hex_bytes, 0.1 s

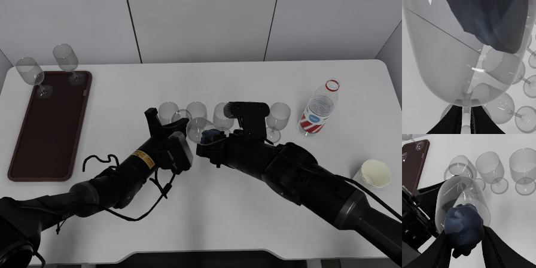R 27 608 303, -44 71 55, 89 43 17, 26. L -41 677 383, 56 27 78, 31 81 -50, 7. Camera 866, 0 88 47, 100 0 0

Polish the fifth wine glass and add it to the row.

80A8017FB800801541FFF800800800800800800FFF
